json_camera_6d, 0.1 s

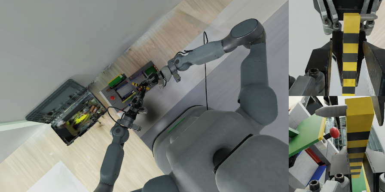R -28 -60 950, -88 46 9, -29 -40 -87, 14. L -3 -37 928, 43 -87 24, 30 39 87, 28. Camera 1283, 0 -6 -100
{"right": {"position": [-0.028, -0.060, 0.950], "rotation": [0.369, 0.791, -0.487, -0.294, -0.398, -0.869], "gripper": 0.014}, "left": {"position": [-0.003, -0.037, 0.928], "rotation": [0.849, 0.305, -0.432, 0.301, 0.393, 0.869], "gripper": 0.028}}

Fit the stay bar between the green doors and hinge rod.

{"right": {"position": [-0.028, -0.060, 0.950], "rotation": [0.370, 0.791, -0.488, -0.295, -0.398, -0.869], "gripper": 0.000}, "left": {"position": [-0.016, -0.014, 0.922], "rotation": [0.852, 0.323, -0.411, 0.275, 0.392, 0.878], "gripper": 0.039}}
